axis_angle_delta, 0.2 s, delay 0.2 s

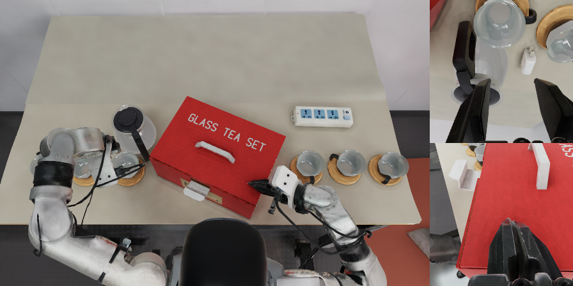R 235 -65 150, 31 86 -41, 94 -33 1, 0. L 293 298 166, 32 11 -94, -33 94 0, 40. Camera -6 5 876, 43 4 -90, 6 -100 -1

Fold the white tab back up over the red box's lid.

right position: -1.2 5.4 1.3; rotation: -0.39 -0.48 0.79 16.5; gripper: 4.0
left position: 0.0 0.0 0.0; gripper: 4.0
